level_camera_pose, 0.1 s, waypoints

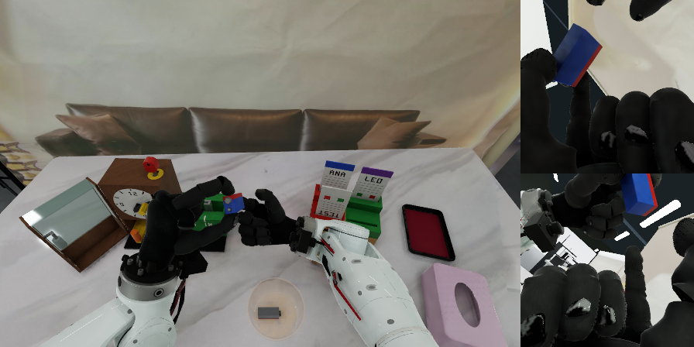R -29 343 282, -27 -96 4, 96 -27 -3, 36, tips -10 -134 187, -1 -180 182, -8 -135 90, 7 -131 85, 13 -128 73. L -45 291 234, 98 -8 16, -17 -68 72, 24, tips -24 141 181, -21 171 172, -19 137 89, -7 134 77, 6 123 69. Camera 617, -1 70 71, 100 1 0
R493586320473404504596473497036t500500500i500500500m500500500r500500500l500500500 L489573308598492516483432572024t500500500i500500500m500500500r500500500l500500500

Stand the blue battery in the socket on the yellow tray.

R492583318473404504596473497035t499501500i499499500 L489573308598492516483432572016
